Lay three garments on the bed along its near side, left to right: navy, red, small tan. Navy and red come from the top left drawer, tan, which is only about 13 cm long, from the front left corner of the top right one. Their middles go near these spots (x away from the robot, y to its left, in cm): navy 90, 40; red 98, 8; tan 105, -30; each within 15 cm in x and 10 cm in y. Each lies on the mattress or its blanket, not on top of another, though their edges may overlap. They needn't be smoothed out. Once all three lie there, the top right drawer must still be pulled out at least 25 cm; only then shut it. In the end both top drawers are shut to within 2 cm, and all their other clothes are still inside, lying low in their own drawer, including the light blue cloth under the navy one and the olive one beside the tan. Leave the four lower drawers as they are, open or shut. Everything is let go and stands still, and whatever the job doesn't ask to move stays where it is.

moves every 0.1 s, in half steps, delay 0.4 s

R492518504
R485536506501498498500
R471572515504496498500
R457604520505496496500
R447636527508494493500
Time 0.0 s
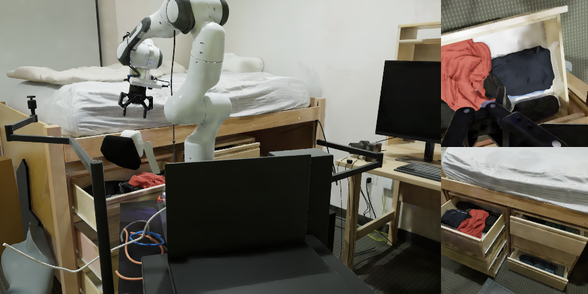C514 R402563648484598493413482454088e480459562

R439658531507492490500
R433668535507492490500
R429672537506494492500
R424670540506494492500
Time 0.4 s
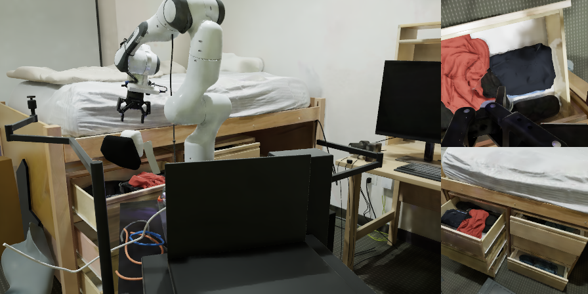C514 R398571650484599495414483452088e476459568

R422670543506494492500
R419670544506494495500
R419670546506496495500
R424666547506496495500
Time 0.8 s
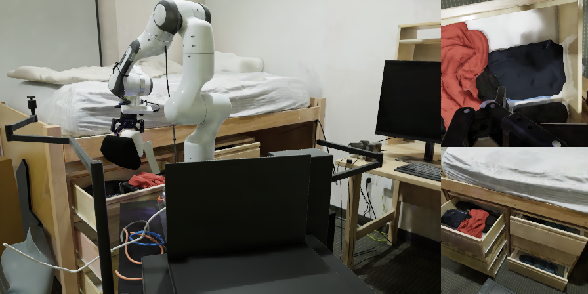C514 R390595654489599499415490448088e464462586

R428660548508496493500
R435640546508496493500
R441622541508496493500
R453592535508498496500
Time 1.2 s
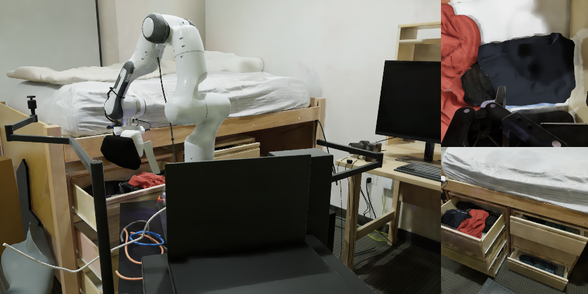C514 R380618658492600501417494444088e450473605

R464568530507498498500
R478540526506500499500
R489520521
R495506516
